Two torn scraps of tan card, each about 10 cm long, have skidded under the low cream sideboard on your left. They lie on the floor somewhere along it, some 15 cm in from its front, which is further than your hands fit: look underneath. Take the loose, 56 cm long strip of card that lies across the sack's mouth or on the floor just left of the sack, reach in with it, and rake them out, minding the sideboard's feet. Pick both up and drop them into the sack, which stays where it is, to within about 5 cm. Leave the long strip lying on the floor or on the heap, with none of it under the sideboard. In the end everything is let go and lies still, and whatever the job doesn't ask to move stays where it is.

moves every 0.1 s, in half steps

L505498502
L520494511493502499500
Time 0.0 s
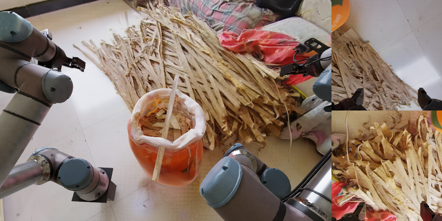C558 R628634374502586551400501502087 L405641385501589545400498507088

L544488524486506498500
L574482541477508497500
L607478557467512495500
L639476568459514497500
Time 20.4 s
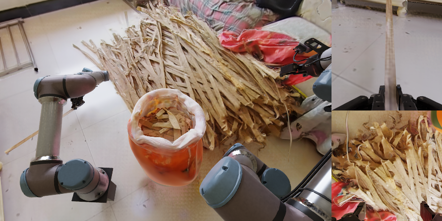C558 R628634374502586551400501502087 L327801438456566439418500558021

L486518489
L493508494
L497504497
hold
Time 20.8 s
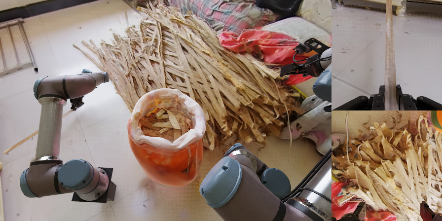C558 R628634374502586551400501502087 L326802437456565438419500558021

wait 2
L497508497502500499490
L491522491510500493490
L485538482520498486490
L481548478528498480490
L479544479534500478490
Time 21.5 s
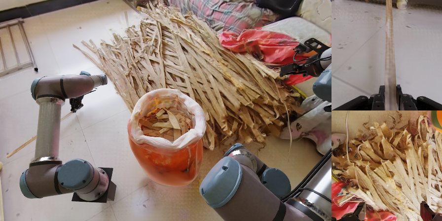C558 R628634374502586551400501502087 L324807435459571443419500558021

L481536482530500480490
L488522488522502486490
L493510494514500492490
L497502499508500494490
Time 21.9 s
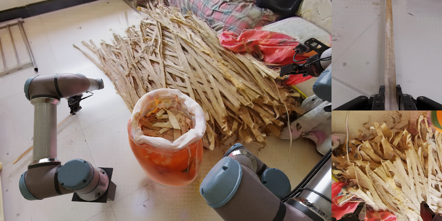C558 R628634374502586551400501502087 L323811433464579450419500558021

hold
L499496503
L499496503
L499496503
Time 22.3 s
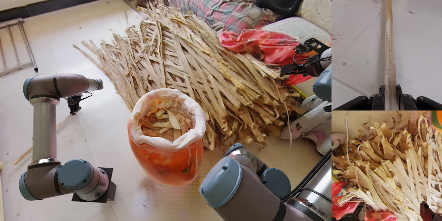C558 R628634374502586551400501502087 L322811432465580451419500558021

L500496504
L502496504
L501496502
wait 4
L482500489498498501490
L427502452500490500490
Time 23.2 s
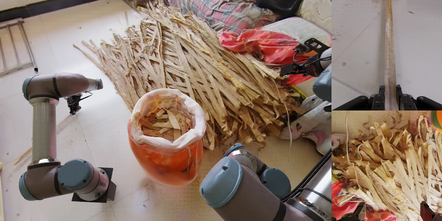C558 R628634374502586551400501502087 L322811432466580451419500558021

L352504394500478500490
L276506323500466500490
L304506341500470500490
L267506283500462500490
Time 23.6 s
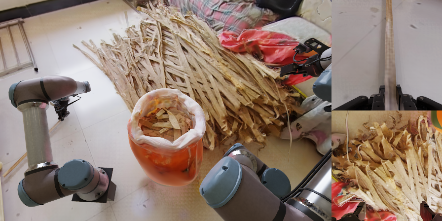C558 R628634374502586551400501502087 L301811417471580448413501549021

L329504332500472500490
L300504275501464502490
L351502324501472502490
L330504268501466502490
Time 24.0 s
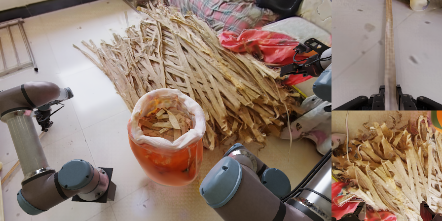C558 R628634374502586551400501502087 L278812393479580445407500536021

L376502319500474500490
L367502281500470500490
L377502275500470500490
L405502321500476500490
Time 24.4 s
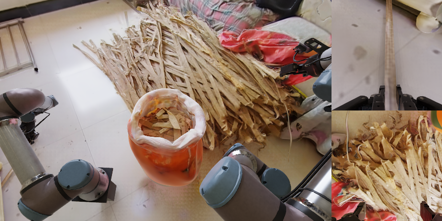C558 R628634374502586551400501502087 L262812368486580442403500525021

L427502349500480500490
L456502404500488500490
L473500442500492500490
L486500469
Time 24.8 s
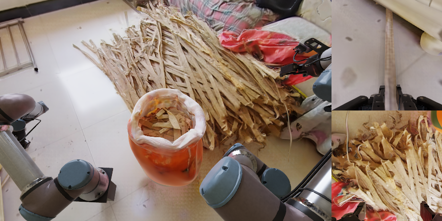C558 R628634374502586551400501502087 L256812354489581442402500518021

L493500485
L497500493
hold
hold
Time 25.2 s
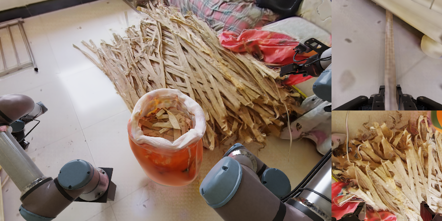C558 R628634374502586551400501502087 L255812353490581442402500517021

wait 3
L501502502
L501504502502500499490
L501506502
L501508502
L500510500504500498490
L502512499
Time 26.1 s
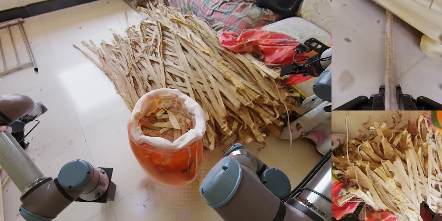C558 R628634374502586551400501502087 L255812353490581442402500517021

L502512499
L504512498
L504512498
L504514498
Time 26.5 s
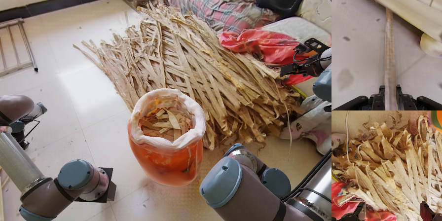C558 R628634374502586551400501502087 L255813353490582443402500518021

L504514498
L504512498
L502510499
L502510499
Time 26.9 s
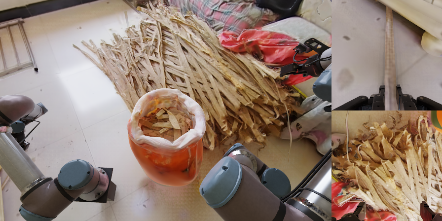C558 R628634374502586551400501502087 L255814353490582443402500518021

L502510499
L502510499
L502510499
L502510499
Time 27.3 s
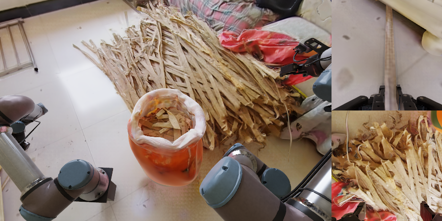C558 R628634374502586551400501502087 L255815353490582443402500518021

L503508501
L501506502
L501504502
hold
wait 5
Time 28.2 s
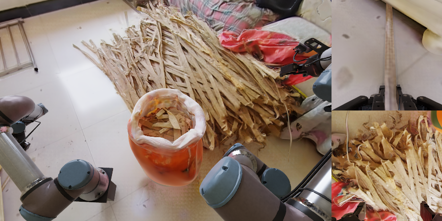C558 R628634374502586551400501502087 L255815353490582443402501517021

hold
hold
L500502500
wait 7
L500498500
L500494500
L500494500
L500494500
L500494500
L500494500
L500496500503498503490
L501496502503494503490
L501498502505490506490
L503498501506484508490
L504498500507478506490
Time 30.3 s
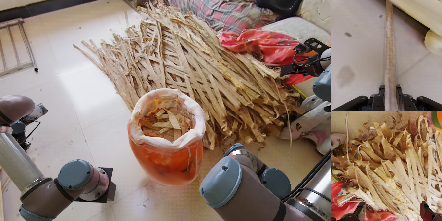C558 R628634374502586551400501502087 L256815353491582444401498514021

L506498499507474506490
L507500501508470503490
L505498502507468501490
L506498504507466501490
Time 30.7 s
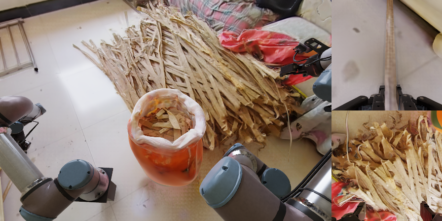C558 R628634374502586551400501502087 L257815353496584446400497502021

L506500504507466501490
L508500503504466500490
L509502500504466500490
L511504499504466500490
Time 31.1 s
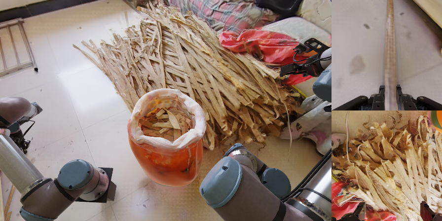C558 R628634374502586551400501502087 L257815354503585448401497488021

L511504499504466500490
L509504500505466502490
L509504500505466502490
L506504499505472502490
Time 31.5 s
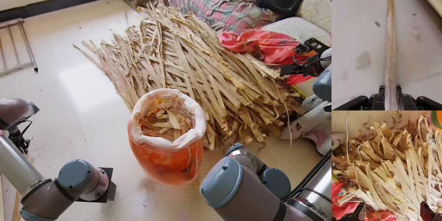C558 R628634374502586551400501502087 L259815354510586451403496474021

L506504499504474500490
L506504499504474500490
L506504499503478501490
L506506499503476501490
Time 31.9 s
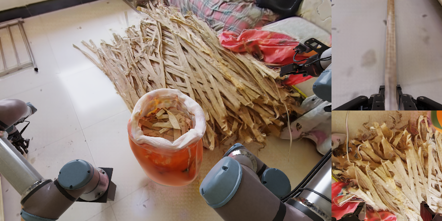C558 R628634374502586551400501502087 L259815354515587454407497464021

L507506501503474503490
L506506499503478501490
L506504499503476501490
L507504501503476501490
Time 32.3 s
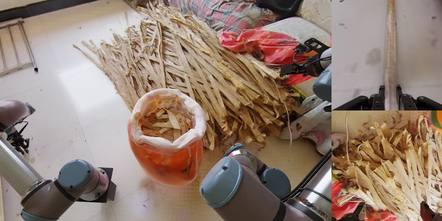C558 R628634374502586551400501502087 L260815354518588456411496455021

L506504499503478501490
L504504500503482503490
L502504499503486503490
L501504497504496500490
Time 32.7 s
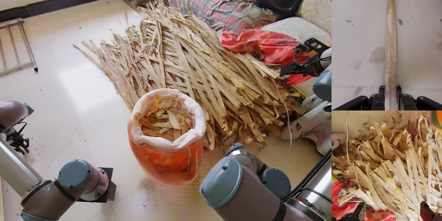C558 R628634374502586551400501502087 L261815354521589459414496448021

L501502497504504498490
L499500498505514496490
L497500499505518496490
L497500499505516496490
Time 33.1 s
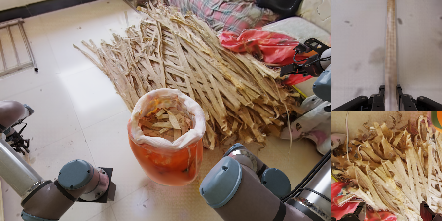C558 R628634374502586551400501502087 L261815354521589460413499451021

L496500500503512497490
L496498500502508499490
L497498499
L498498501
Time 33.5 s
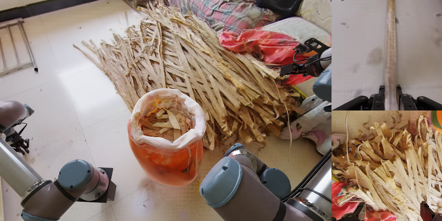C558 R628634374502586551400501502087 L261815354520589460411500455021

hold
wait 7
L508498507499504498490
L517496514499508498490
L525494521497512499490
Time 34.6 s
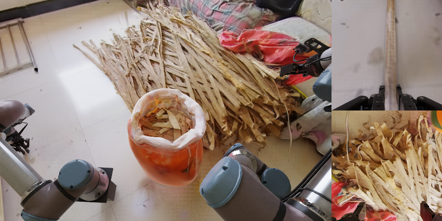C558 R628634374502586551400501502087 L262815355519589459410500457021

L533492524497514499490
L534492526497514499490
L535492528497516499490
L535492528497516499490
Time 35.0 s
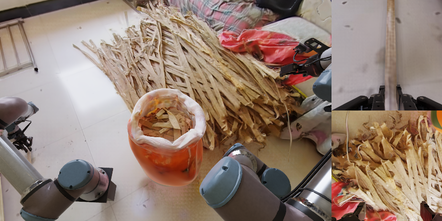C558 R628634374502586551400501502087 L266814358517589457407500462021

L537492529497516499490
L537492529497518499490
L537492529497518499490
L537492529497518499490
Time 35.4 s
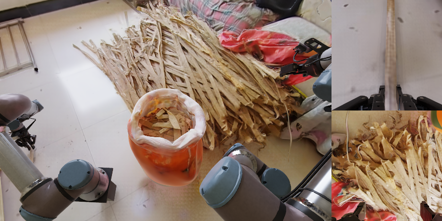C558 R628634374502586551400501502087 L270813362514588455405500469021

L533494524499514498490
L533494524499514498490
L533496524500514500490
L537496527500516500490
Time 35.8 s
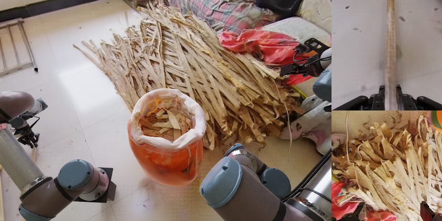C558 R628634374502586551400501502087 L274812365512588454403500475021

L537496529500518500490
L539496528500518500490
L539496528498518501490
L539498528498518501490
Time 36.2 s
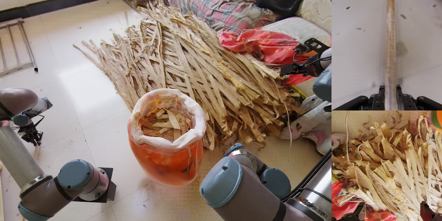C558 R628634374502586551400501502087 L278812368508588453402500482021

L532498523498514501490
L532498523499514498490
L532500523499514498490
L536500525500516500490
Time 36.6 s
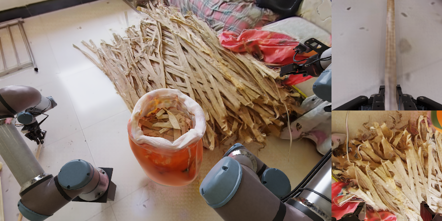C558 R628634374502586551400501502087 L282812371506588452401500489021

L538500526500516500490
L539500528500518500490
L541500527500518500490
L541500527500518500490
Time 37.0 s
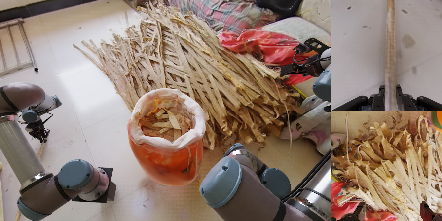C558 R628634374502586551400501502087 L287812375502588452400500496021

L531500521500514500490
L531500521500514500490
L531500521500514500490
L535500524500516500490
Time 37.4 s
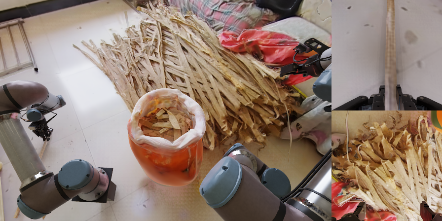C558 R628634374502586551400501502087 L291811377499588452400500502021

L538500525500516500490
L540502526500518500490
L542502525500518500490
L543502527500518500490
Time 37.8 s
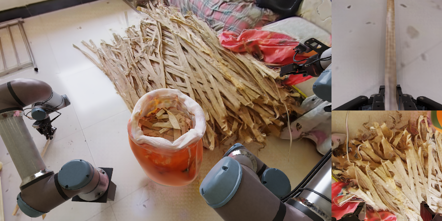C558 R628634374502586551400501502087 L296812380495588452400500509021

L533500520500514500490
L533500520500514500490
L533500520500514500490
L537500523500516500490
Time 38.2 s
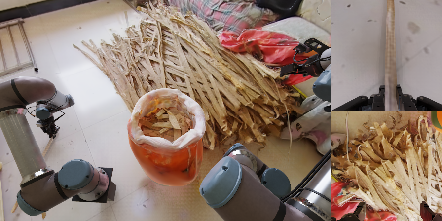C558 R628634374502586551400501502087 L300812383492588453401500515021

L539500524502516499490
L540500526502518499490
L542500525500518500490
L542502525500518500490
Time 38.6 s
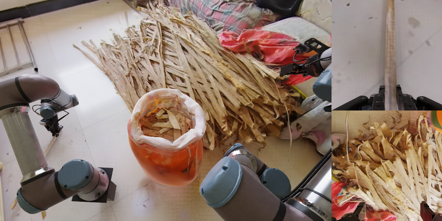C558 R628634374502586551400501502087 L305812386489588454403500523021

L532502518500514500490
L532502518500514500490
L534500517500514500490
L538500520500516500490
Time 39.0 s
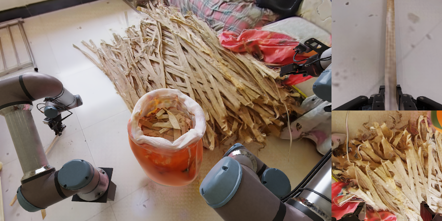C558 R628634374502586551400501502087 L309812388486588455404500529021

L540500521500516500490
L541500523500518500490
L543500522500518500490
L541500523500518500490
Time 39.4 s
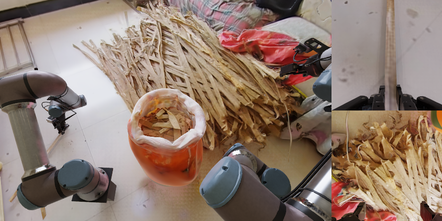C558 R628634374502586551400501502087 L314812391483588456406500535021

L543500522500518500490
L543500522500518500490
L545500521500518500490
L545500521500520500490
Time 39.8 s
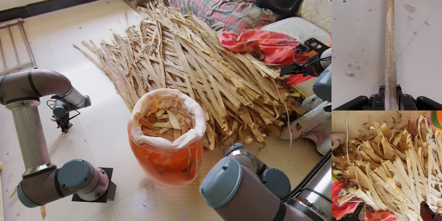C558 R628634374502586551400501502087 L319812394480588457409500542021

L544500519500520500490
L544500519500520500490
L539500517500518500490
L539500517500518500490
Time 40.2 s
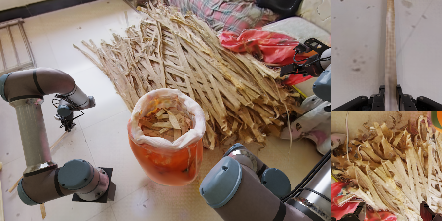C558 R628634374502586551400501502087 L324812396476588459413500550021

L541500517500518500490
L543500518500518500490
L543500518500520500490
L545500517500520500490
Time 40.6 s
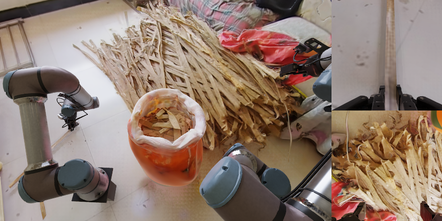C558 R628634374502586551400501502087 L329811399473588461417500556021

L545500517500520500490
L534500513498516501490
L534500513498516501490
L536500512497518499490
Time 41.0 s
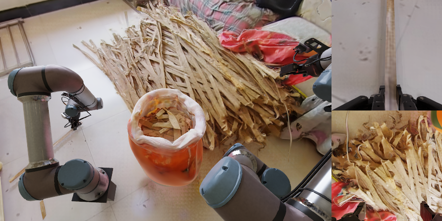C558 R628634374502586551400501502087 L334811400470588463422500562021

L541500512499520498490
L544500515500522500490
L546500514500524500490
L539500513500520500490
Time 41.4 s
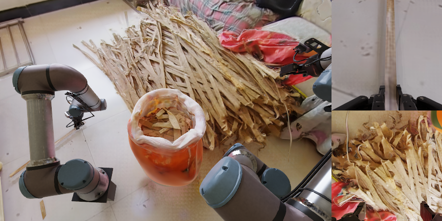C558 R628634374502586551400501502087 L339811402467588466428500569021

L540500510500522500490
L541500508500524500490
L545500506500528500490
L545500506500530500490
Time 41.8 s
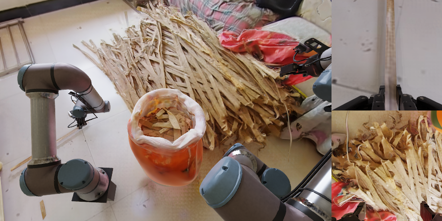C558 R628634374502586551400501502087 L344811403464588469435500576021

L542500496500538500490
L541500488500544500490
L531500486500538500490
L516500477500536500490
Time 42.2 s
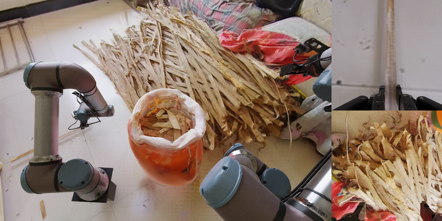C558 R628634374502586551400501502087 L348811403459588475448500585021

L502500471500532500490
L492500464500530500490
L485500458500530500490
L485502463500524500490
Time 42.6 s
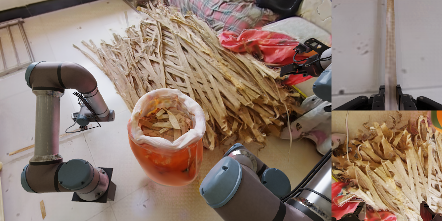C558 R628634374502586551400501502087 L348811399456588481460499592021

L483504462498522501490
L478504462498518501490
L473504460498516501490
L470504459498516501490
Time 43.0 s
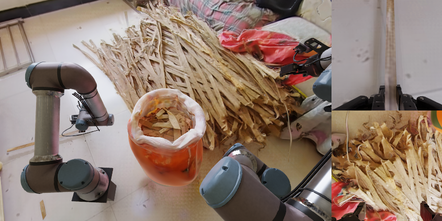C558 R628634374502586551400501502087 L346811395455588485468499595021

L469504457499516498490
L468504455499516498490
L467502456499516498490
L472502462500514500490
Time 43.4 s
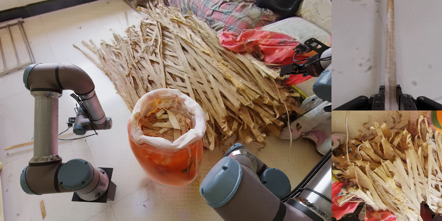C558 R628634374502586551400501502087 L342811391454588488474500597021

L473502464498512501490
L471504465498512501490
L470504463498512501490
L466504460498512501490
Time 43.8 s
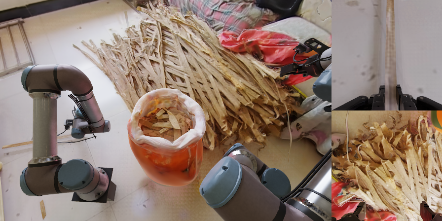C558 R628634374502586551400501502087 L339811387453588491480500598021

L466504459500512500490
L464504459500512500490
L464504459500512500490
L468504464500510500490
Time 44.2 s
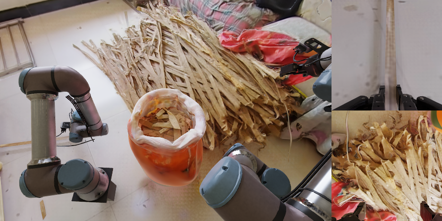C558 R628634374502586551400501502087 L335811383453588493485499599021

L468504464498510501490
L466504465498510501490
L465504463497510499490
L463504462497510499490
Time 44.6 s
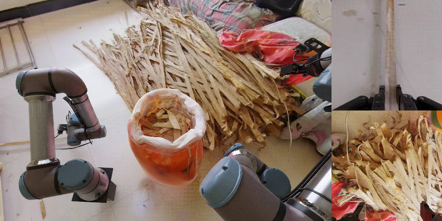C558 R628634374502586551400501502087 L331811379452588495489500599021

L463504462499510498490
L463504462499510498490
L463504462500510500490
L466504465500510500490
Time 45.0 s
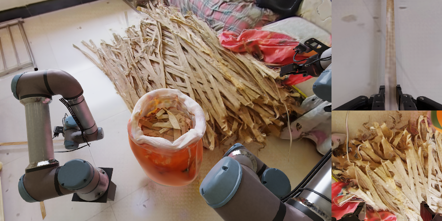C558 R628634374502586551400501502087 L326811375452588497494500600021

L467504467500510500490
L467504467500510500490
L465504466499510498490
L462504465499508498490
